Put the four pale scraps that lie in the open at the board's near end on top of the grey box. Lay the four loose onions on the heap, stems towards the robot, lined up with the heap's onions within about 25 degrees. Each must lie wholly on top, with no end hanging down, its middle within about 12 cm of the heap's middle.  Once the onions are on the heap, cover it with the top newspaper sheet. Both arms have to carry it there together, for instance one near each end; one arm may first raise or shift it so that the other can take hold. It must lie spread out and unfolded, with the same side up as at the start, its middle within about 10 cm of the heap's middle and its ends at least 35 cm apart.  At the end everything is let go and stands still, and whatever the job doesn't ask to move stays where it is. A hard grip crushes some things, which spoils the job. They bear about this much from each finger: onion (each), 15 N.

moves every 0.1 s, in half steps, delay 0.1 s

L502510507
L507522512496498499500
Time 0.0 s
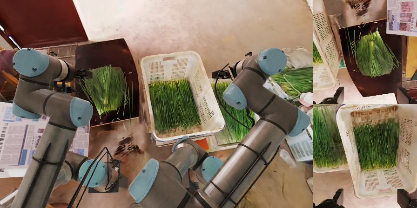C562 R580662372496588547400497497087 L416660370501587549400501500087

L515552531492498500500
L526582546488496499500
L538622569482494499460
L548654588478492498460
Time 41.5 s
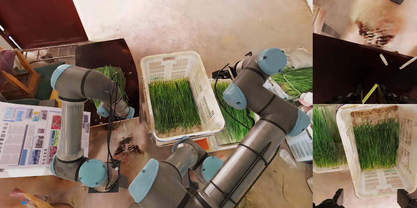C562 R580662372496588547400497497087 L431813397500600500410500457030

L506498500
L506498500
L506498500
L506498500
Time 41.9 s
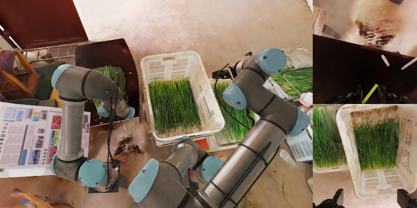C562 R580662372496588547400497497087 L432813397500600500409500458030

L508498500
L508498500500502500500
L508498500
L508498500
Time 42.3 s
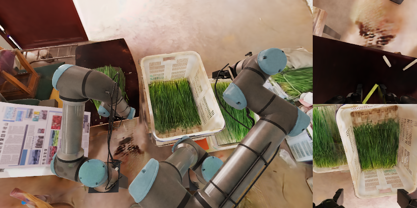C562 R580662372496588547400497497087 L433813397500600500409500458030

L508498500500504500500
L508498500
L508498502
L508498502
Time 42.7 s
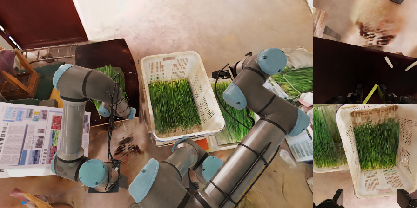C562 R580662372496588547400497497087 L434813397500600500409500459030

L508498502
L508498500
L506498500500502500500
L506498500
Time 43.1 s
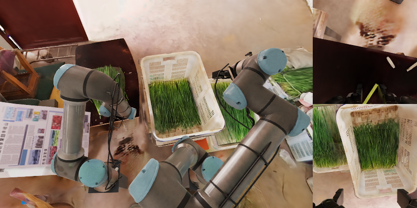C562 R580662372496588547400497497087 L435813397500600500408500460030

L506498500
L506498500500502500500
L508498500
L508498500500504500500
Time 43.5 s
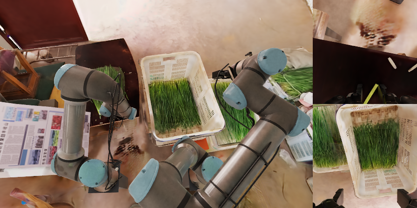C562 R580662372496588547400497497087 L435813397500600500408500461030

L508498502
L508498502
L508498502
L508498500
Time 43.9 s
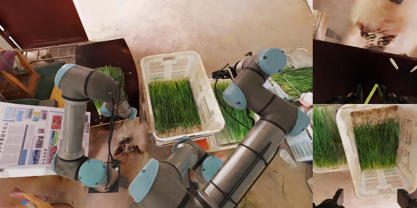C562 R580662372496588547400497497087 L436813397500600500408500462030

L508498500500502500500
L508498500
L508498500
L508498500500502500500
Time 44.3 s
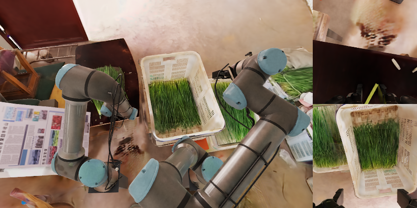C562 R580662372496588547400497497087 L437813397500600500407500462030

L506498501
L506498501
L506498501500504500500
L506498501
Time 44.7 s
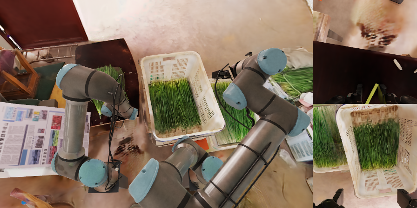C562 R580662372496588547400497497087 L438813398500600500407500463030

L508498502
L508498500
L508498500
L508498500
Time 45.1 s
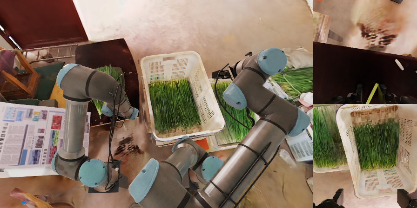C562 R580662372496588547400497497087 L439813398500600500407500464030

L508498500500502500500
L508498502
L508498502
L508498502500504500500
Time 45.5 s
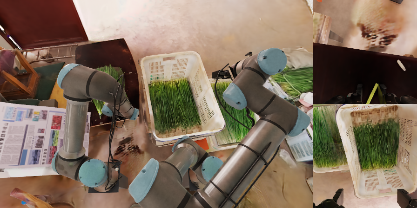C562 R580662372496588547400497497087 L440813398500600500406500465030

L508498502
L508498500
L506498500
L506498500
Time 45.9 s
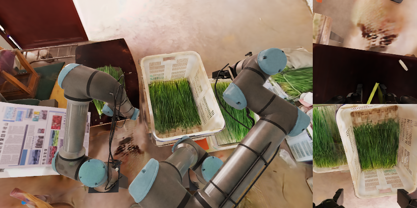C562 R580662372496588547400497497087 L441812398500600500406500466030

L506498501
L508498502500502500500
L508498502
L508498502
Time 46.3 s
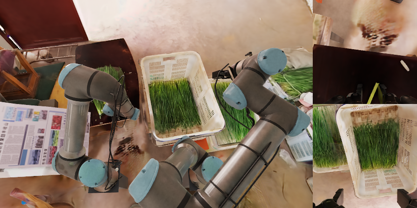C562 R580662372496588547400497497087 L442812398500600500406500466030

L508498500500504500500
L508498500
L508498500
L508498502
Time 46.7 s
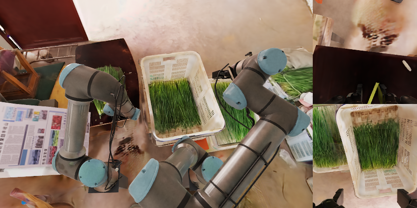C562 R580662372496588547400497497087 L443812398500600500405500467030

L508498502
L508498502500502500500
L508498502
L508498500500504500500
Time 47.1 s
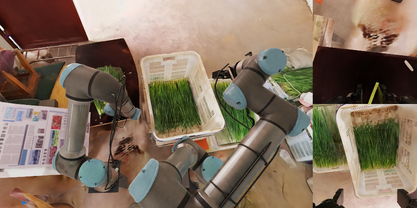C562 R580662372496588547400497497087 L444812398500600500405500468030

L506498501
L506498501
L506498501
L506500501
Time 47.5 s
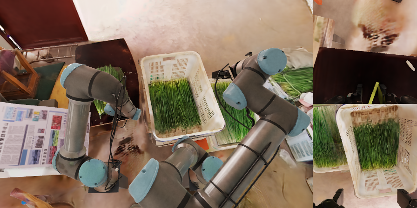C562 R580662372496588547400497497087 L445812398500600500405500469030

L508500500500504500500
L508500500
L508500500
L508500500
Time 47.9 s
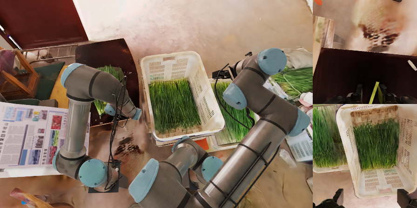C562 R580662372496588547400497497087 L446812399500600500405500470030

L508500500500504500500
L508500500
L506500500
L506500500500504500500
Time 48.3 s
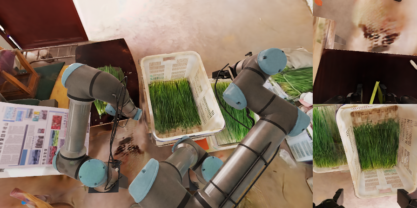C562 R580662372496588547400497497087 L447812399500600500404500471030

L506500500
L506500500
L506500501
L506500501500504500500
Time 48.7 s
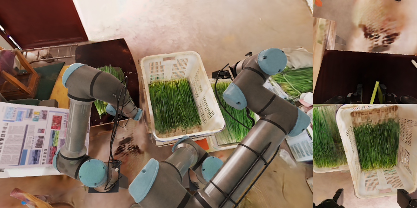C562 R580662372496588547400497497087 L448812399500600500404500472030

L506500501
L506500500
L506500500
L508500500500504500500
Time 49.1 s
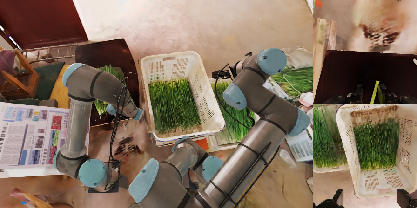C562 R580662372496588547400497497087 L449812399500600500404500474030

L508500500
L508500500
L508502500500504500500
L506502500
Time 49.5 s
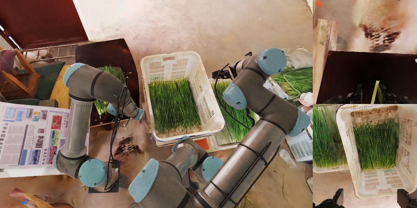C562 R580662372496588547400497497087 L450812399500600500403500475030

L506502500
L506500501500504500500
L508500502
L508500502500504500500
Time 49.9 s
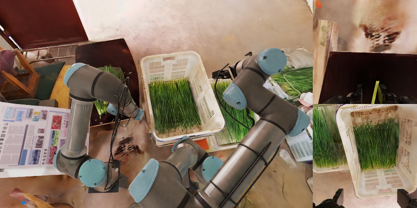C562 R580662372496588547400497497087 L450812399500600500403500476030

L506500500
L506500500
L506500500498504500500
L506500500
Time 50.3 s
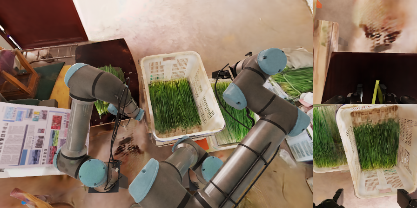C562 R580662372496588547400497497087 L451812400500600500403500477030

L506500500
L506500501500504500500
L508500502
L508500502
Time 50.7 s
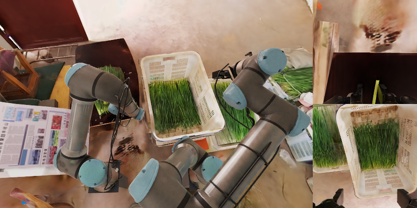C562 R580662372496588547400497497087 L452812400500600500402500478030

L508500502500504500500
L508500502
L506500501
L506502500500504502500
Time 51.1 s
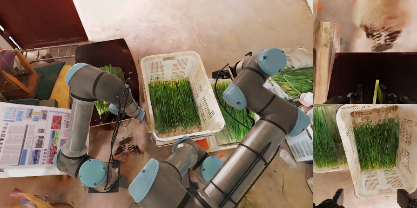C562 R580662372496588547400497497087 L453812400501600500402501480030

L506502500
L506502500500504502500
L504500501
L506500501
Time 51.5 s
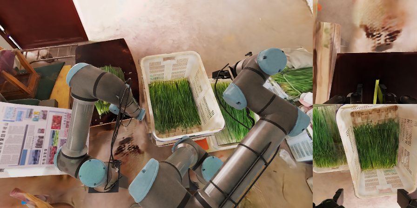C562 R580662372496588547400497497087 L454812400500600500402500481030

L506500501500504500500
L506500501
L506500500
L506500500500504500500
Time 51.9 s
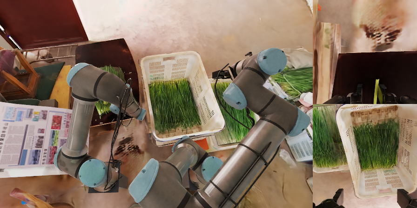C562 R580662372496588547400497497087 L455812401500600500402500482030

L506500500
L508500502
L508500502500504500500
L508500502
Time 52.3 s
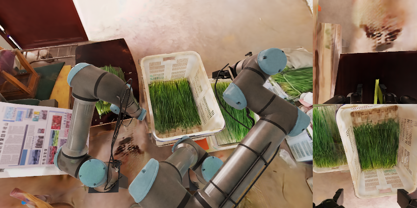C562 R580662372496588547400497497087 L456812401500600500401500483030

L508502500
L506502500498504500500
L506502500
L506500500498504500500
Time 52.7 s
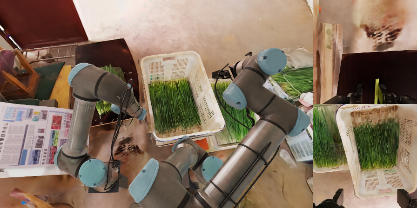C562 R580662372496588547400497497087 L457812401500600500401500485030

L506500500
L506500501
L506500501500504500500
L506500501
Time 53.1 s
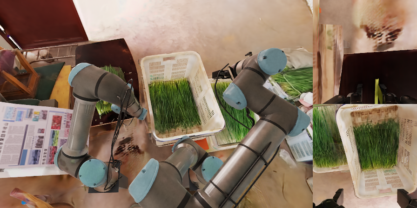C562 R580662372496588547400497497087 L458812401500600500401500486030

L506500500
L506500500500504500500
L506500500
L508500502
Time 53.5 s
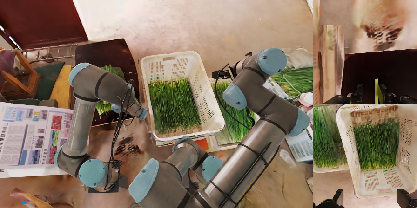C562 R580662372496588547400497497087 L459812401501600500401501487030

L508500502500504500500
L506500501
hold
hold
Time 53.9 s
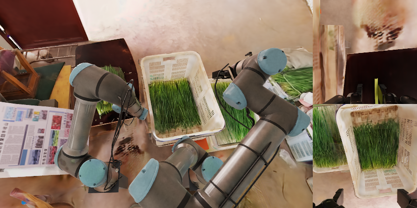C562 R580662372496588547400497497087 L460812402501600500401501488030

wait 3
L500488500
L500474500
L497450514500498500500
L493430529500496500500
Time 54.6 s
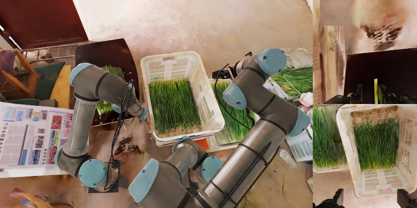C562 R580662372496588547400497497087 L460810402500600500401500489030

L480434571500490500483
L470444612500484500483
L458458648500478500483
L452470672500474500490
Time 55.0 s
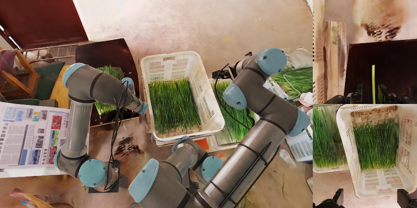C562 R580662372496588547400497497087 L457803411500600500401500485023

L450488675500478500490
L448500673500482500500
L457508644500488500500
L465512613500494500500
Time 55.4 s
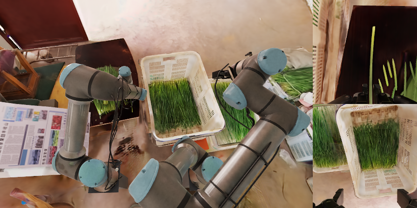C562 R580662372496588547400497497087 L452802432500600500403500476013

L475510574
L485506544
L490504524
L495502511
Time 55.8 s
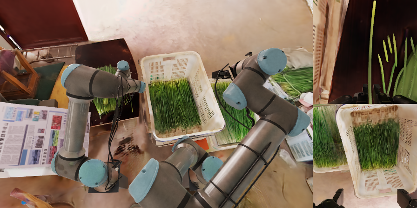C562 R580662372496588547400497497087 L449803440500600499403500475013

L497500505
hold
hold
hold
